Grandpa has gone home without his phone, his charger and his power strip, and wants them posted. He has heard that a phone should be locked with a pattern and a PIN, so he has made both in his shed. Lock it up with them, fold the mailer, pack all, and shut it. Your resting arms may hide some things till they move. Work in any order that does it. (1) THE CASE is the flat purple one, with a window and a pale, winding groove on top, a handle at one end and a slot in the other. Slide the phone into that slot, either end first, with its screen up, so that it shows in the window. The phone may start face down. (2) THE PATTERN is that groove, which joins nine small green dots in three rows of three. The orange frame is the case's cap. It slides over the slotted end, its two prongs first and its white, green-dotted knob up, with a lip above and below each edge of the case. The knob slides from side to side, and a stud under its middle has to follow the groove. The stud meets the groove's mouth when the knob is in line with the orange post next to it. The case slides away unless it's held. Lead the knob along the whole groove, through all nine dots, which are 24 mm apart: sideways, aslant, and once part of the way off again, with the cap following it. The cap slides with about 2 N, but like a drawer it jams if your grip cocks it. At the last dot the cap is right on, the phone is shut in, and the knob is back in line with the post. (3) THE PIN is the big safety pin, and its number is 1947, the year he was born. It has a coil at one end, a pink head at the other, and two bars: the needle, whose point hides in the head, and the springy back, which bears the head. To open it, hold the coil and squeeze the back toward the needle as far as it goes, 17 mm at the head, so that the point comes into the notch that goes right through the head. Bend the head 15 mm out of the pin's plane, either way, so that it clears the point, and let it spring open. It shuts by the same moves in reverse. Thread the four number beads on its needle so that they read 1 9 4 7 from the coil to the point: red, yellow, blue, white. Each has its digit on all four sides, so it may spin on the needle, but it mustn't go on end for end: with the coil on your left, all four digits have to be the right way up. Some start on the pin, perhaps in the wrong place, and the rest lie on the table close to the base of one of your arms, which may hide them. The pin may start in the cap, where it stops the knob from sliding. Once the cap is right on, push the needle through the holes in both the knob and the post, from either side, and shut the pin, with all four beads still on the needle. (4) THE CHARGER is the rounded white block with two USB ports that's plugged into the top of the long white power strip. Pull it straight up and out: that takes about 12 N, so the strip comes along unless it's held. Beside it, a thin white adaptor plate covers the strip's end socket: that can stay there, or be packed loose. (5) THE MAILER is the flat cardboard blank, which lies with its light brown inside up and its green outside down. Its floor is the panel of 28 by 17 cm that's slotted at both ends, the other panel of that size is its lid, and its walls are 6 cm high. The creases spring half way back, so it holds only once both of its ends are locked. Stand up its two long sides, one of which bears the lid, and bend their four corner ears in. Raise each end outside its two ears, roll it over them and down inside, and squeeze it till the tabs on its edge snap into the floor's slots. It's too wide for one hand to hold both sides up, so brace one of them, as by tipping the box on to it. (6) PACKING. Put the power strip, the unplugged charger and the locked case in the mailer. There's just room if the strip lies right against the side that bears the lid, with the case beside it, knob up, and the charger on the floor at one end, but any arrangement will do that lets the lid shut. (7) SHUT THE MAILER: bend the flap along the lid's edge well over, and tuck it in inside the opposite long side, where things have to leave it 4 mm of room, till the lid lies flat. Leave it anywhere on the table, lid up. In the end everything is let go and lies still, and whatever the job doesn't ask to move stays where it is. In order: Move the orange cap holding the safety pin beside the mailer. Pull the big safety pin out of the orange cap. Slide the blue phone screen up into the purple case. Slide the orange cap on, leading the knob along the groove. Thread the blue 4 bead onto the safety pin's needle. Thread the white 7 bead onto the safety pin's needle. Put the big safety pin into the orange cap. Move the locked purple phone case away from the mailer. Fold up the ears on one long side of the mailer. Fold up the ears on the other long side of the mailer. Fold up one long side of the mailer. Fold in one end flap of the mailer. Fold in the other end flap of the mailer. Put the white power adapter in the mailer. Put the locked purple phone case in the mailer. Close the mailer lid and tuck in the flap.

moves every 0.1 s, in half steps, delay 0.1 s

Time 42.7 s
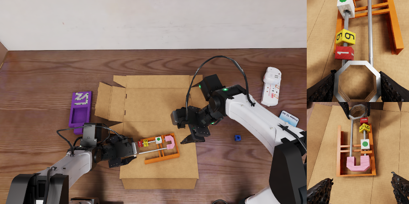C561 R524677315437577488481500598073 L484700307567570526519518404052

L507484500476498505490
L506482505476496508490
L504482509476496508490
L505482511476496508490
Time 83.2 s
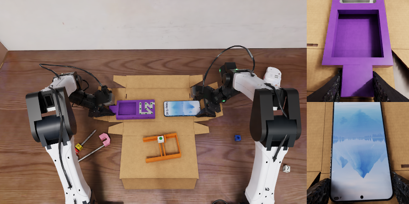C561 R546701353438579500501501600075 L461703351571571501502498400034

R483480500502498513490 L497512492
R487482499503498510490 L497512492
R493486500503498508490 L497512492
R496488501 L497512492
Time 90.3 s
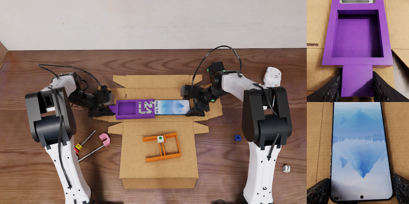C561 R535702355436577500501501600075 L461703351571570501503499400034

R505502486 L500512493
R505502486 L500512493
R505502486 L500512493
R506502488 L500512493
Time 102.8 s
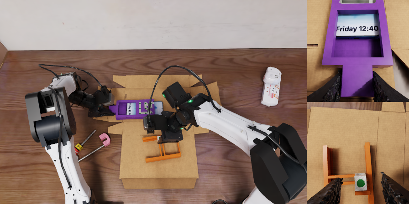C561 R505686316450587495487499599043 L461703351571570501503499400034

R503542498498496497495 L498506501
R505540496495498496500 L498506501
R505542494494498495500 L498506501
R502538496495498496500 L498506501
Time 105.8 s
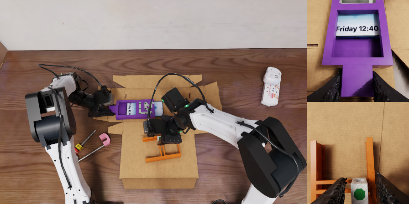C561 R505694316451587493486499599038 L461703351571570501503499400034

R500508497 L498506501
R500508497 L498506501
R500508497 L498506501
R502510496499498498462 L498506501
R501512494499498498462 L498506501
R501512494499498498483 L498506501
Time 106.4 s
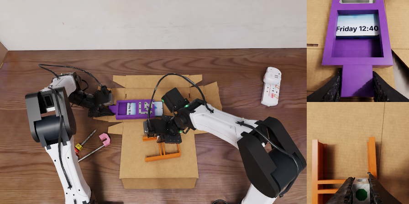C561 R505694316451587493486499599018 L461703351571570501503499400034

R501510494499498498482 L498506501
R501510494497498500482 L498506501
R501510494 L498506501
R502484496 L498506501
R502458496 L498506501
R519424519500500500490 L498506501
R533392548505502504490 L498506501
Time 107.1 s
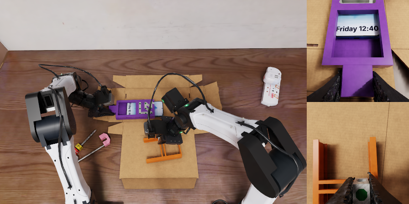C561 R508693312455588487485507599018 L461703351571570501503499400034

R533398582514506509490 L498506501
R530422599518508511490 L498506501
R532452591513506511490 L498506501
R522472561508502507490 L498506501
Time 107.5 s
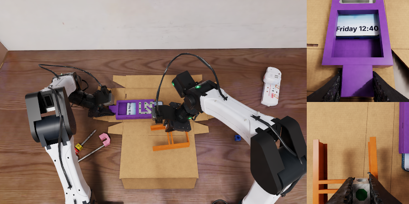C561 R515681326453588494491502600018 L461703351571570501503499400034

R524486560504502505490 L498506501
R527484567501504504490 L498506501
R530480582504506505490 L498506501
R524482567505506506490 L498506501
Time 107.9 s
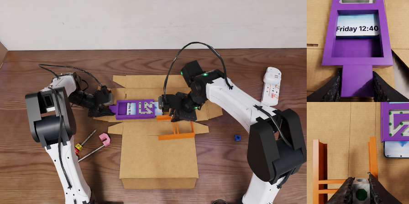C561 R521681336453588496495502600018 L461703351571570501503499400034

R524484564505506506490 L498506501
R528484569502506506490 L498506501
R530484579502506506490 L498506501
R526486563504506505490 L498506501
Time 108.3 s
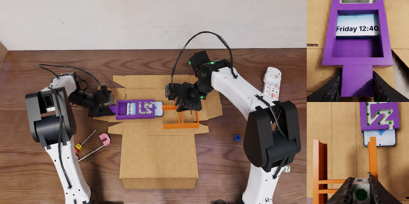C561 R526681346453588498500502600018 L461703351571570501503499400034

R516504555505504506490 L498506501
R509518550504502505490 L498506501
R505526548 L498506501
R502528543502500506490 L498506501
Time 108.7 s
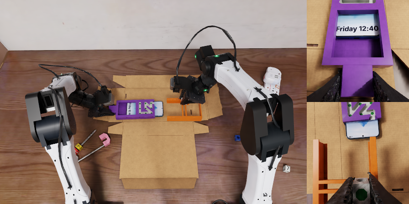C561 R529685352453588498502503600018 L461703351571570501503499400034

R500520537505500506490 L498506501
R498514531505500506490 L498506501
R494510526505500506490 L498506501
R496506525505500506490 L498506501
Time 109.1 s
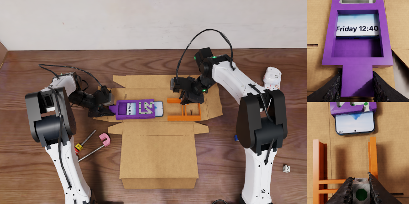C561 R530690356453588499502503600018 L461703351571570501503499400034

R497506520505500506490 L498506501
R497506517504500505490 L498506501
R497510512 L498506501
R499516508 L498506501
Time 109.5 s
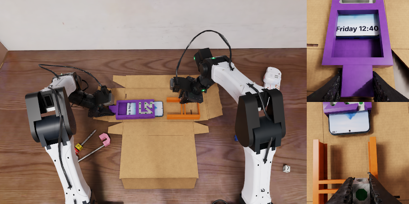C561 R530692357453588501502500600018 L461703351571570501503499400034

R499514506 L498506501
R500510503 L498506501
R500508500 L498506501
R500508500 L498506501
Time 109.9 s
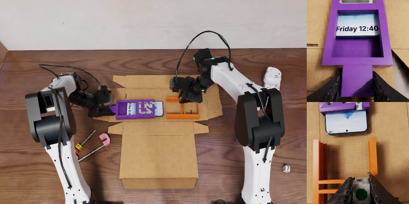C561 R529693358452588501502500600018 L461703351571570501503499400034

R500508500 L498506501
R500508500 L498506501
R500508500 L498506501
R500506500 L498506501
L498506501
L498506501
L498506501
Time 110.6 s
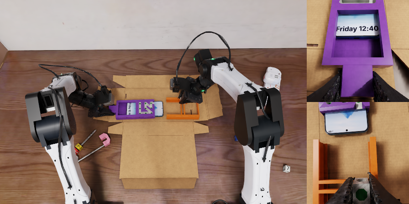C561 R530693358451587501502501600018 L461703351571570501503499400034

L498506501
L498506501
L498506501
L498506501
L498506501
R492502499 L498506501
R482504499 L498506501
R472504496500504500490 L498506501
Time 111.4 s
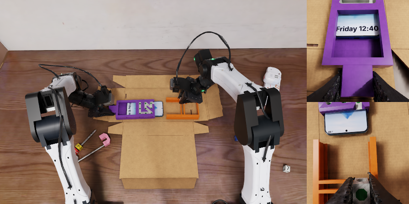C561 R529694359451587501502500600018 L461703351571570501503499400034

R464504491498508501490 L498506501
R455504483496510501490 L498506501
R450502479494512499490 L498506501
R449502478494508499490 L498506501
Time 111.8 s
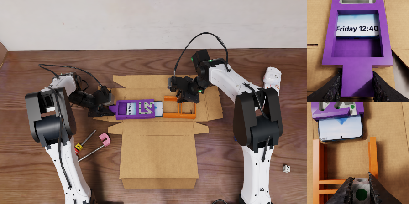C561 R526694360450587505506498600018 L461703351571570501503499400034

R452502478494504499490 L498506501
R460502479 L498506501
R468500484495504496490 L498506501
R476500490495504496490 L498506501
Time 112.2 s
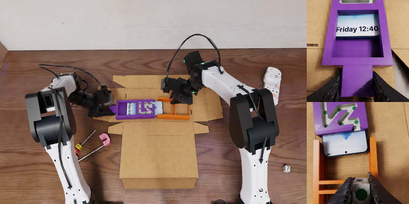C561 R520694358450586504507499600018 L461703351571570501503499400034

R476500495498504497490 L498506501
R477500499498500497490 L498506501
R480500503 L498506501
R483500507498494497490 L498506501
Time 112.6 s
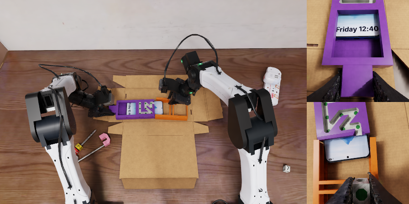C561 R518694358450586504507500600018 L461703351571570501503499400034

R483500507499490496490 L498506501
R479502508500486497490 L498506501
R478502506502484499490 L498506501
R474502502502488499490 L498506501
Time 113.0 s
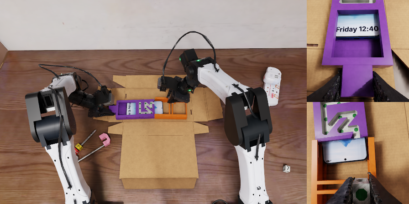C561 R517694360450587500502501600018 L461703351571570501503499400034

R470502500503490498490 L498506501
R470502497502494496490 L498506501
R469502498 L498506501
R468502496 L498506501
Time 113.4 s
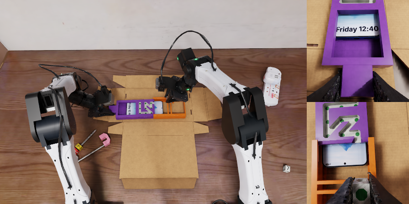C561 R515694360450586499498500600018 L461703351571570501503499400034

R468502496 L498506501
R473502497 L498506501
R482502499 L498506501
R488502501 L498506501
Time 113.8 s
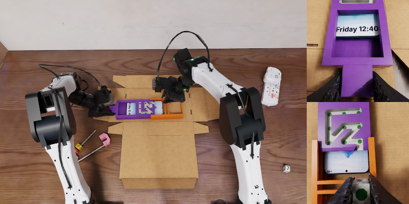C561 R512694359449586498497500600018 L461703351571570501503499400034

R490502500 L498506501
R490502500 L498506501
R490502500 L498506501
R490502500 L498506501
R490502500 L498506501
R491502501 L498506501
R493502500 L498506501
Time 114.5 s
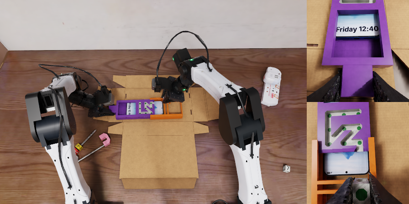C561 R511694359450587498497500600018 L461703351571570501503499400034

L498506501
L498506501
L498506501
R490502500 L498506501
R477500499 L498506501
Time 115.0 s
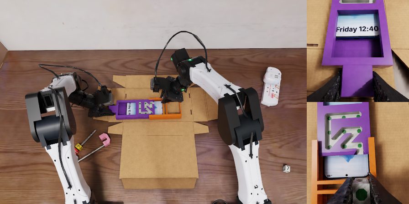C561 R510694359450587499498500600018 L461703351571570501503499400034

R467500499 L498506501
R464500499 L498506501
R466502498 L498506501
R468500496 L498506501
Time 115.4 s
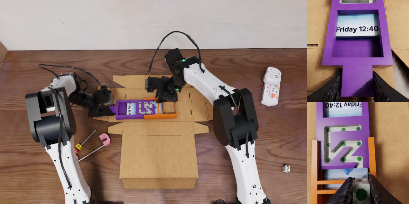C561 R504694359451587499497499600018 L461703351571570501503499400034

R473500497 L498506501
R476500498 L498506501
R480500500 L498506501
R480500500 L498506501
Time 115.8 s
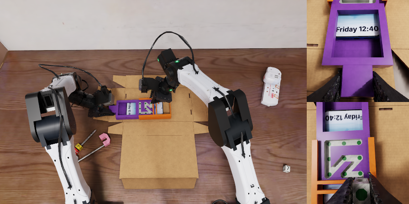C561 R499694359451587499497499600018 L461703351571570501503499400034

R479500498 L498506501
R472502498 L498506501
R476502498 L498506501
R486502498 L498506501
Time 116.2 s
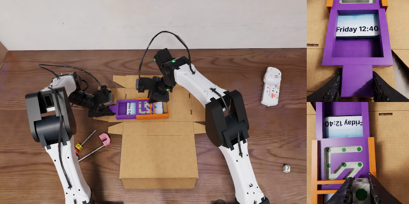C561 R496694359452587499497499600018 L461703351571570501503499400034

R492502489 L498506501
R495502479 L498506501
R497502472 L498506501
R502502466 L498506501
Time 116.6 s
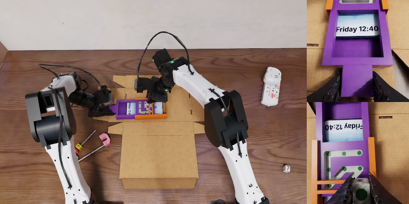C561 R496694359450587500498499600018 L461703351571570501503499400034

R503502463 L500506500
R503502460 L500506500
R503500460 L500506500
R503500460 L499506498
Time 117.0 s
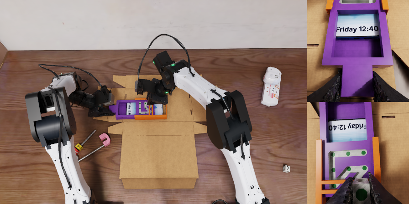C561 R496694357450587501499499600018 L461703351571570501503499400034

R504500465 L500506500
R503500470 L500506500
R504500475 L500506500
R505500479 L500506500
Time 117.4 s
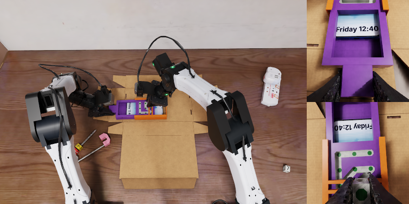C561 R496694355450587500499499600018 L461703351571570501503499400034

R505500479 L499506498
R505500479 L500506500
R505500479 L500506500
R505500479 L500506500
R504500482 L500506500
R505500489 L500506500
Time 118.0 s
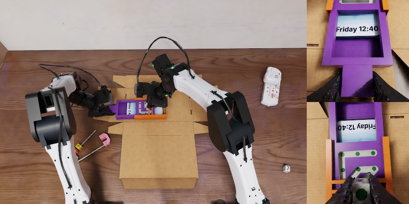C561 R496694353451587500498499600018 L461703351571570501503499400034

R504500492 L500506500
R505500494 L499506498
R500500497 L499506498
R497500502 L500506500
R491498509 L500506500
R488498514 L500506500
R483498517 L500506500
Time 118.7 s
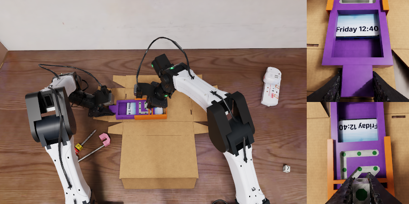C561 R496694353452588500498499600018 L461703351571570501503499400034

R479498523 L500504500
R475500523 L500504500
R472500523499500506490 L498504501
R469502522499500508490 L497506500
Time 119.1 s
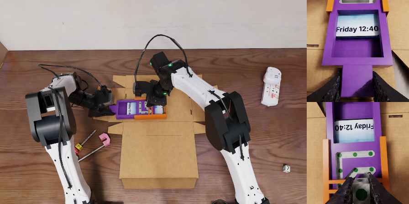C561 R495694355454589499498500600018 L461703351572570501503499400034

R468502524500500507490 L498506501
R466502522501500509490 L498506501498504504490
R466502525501500509490 L500506500499506506490
R464502526501500509490 L503506498501506504490
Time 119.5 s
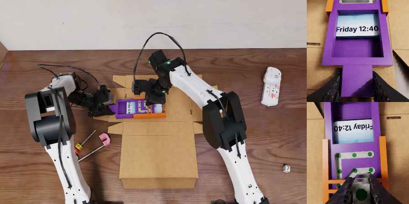C561 R494694357455589498497501600018 L460703352572570502505498400034

R465502523501502509490 L504506495501506504490
R466502522503502510490 L505506494501508504490
R470504520503504510490 L507506492501508504490
R469504518503504510490 L507506492501508504490
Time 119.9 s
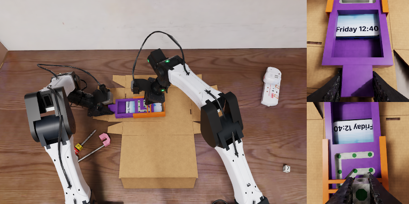C561 R494694357455589497496502600018 L460703353572570502506498400034

R469504518501504509490 L507506492501508504490
R470502517501504509490 L507506492501508504490
R469504518503504510490 L507506492501508504490
R470504517503504510490 L507506492501508504490
R470504517501504509490 L507506492501508504490
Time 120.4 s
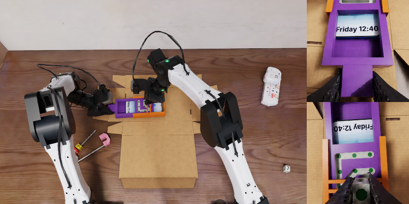C561 R494694357455589497496502600018 L460703353572570503506498400034

R479504498501502509490 L507506492501508504490
R485502486503500510490 L507506492501508504490
R487504479501500509490 L507506492501508504490
R496500481 L507506492498508504490
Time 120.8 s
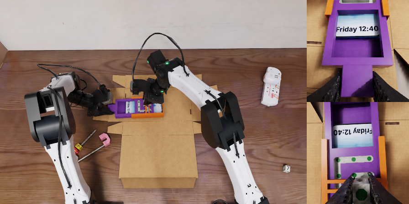C561 R492694357452587499497499600018 L460703353571570502504499400034

R495498486 L507506492497506502490
R491498494 L507506492497504502490
R486498501 L507506492
R481498509 L507506492
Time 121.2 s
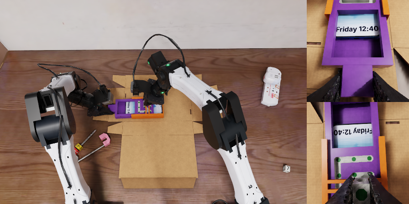C561 R492694357452588500498499600018 L460703352571570502504499400034

R476498515 L507506492
R473498517 L507506492
R471498518499498506490 L507506492
R472500516500498507490 L505506494
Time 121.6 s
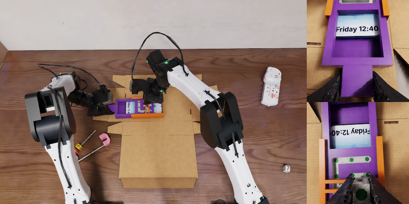C561 R492694358454589498497500600018 L460703352571570502504499400034

R469500515500498507490 L505504494497504502490
R470500517500498507490 L505504494498504504490
R477500519500500507490 L505506494498504504490
R481500514499500508490 L504506492498504504490
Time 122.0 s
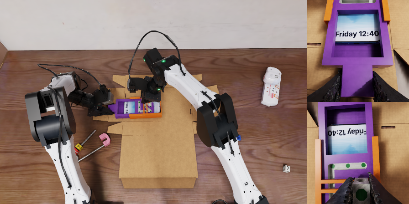C561 R490694360454589498497500600018 L460703352572570502504499400034

R480500510499498508490 L504506492497504502490
R480500507499498508490 L506504491497504502490
R482500506499498508490 L505504494498504504490
R482500506499498508490 L505506494498504504490
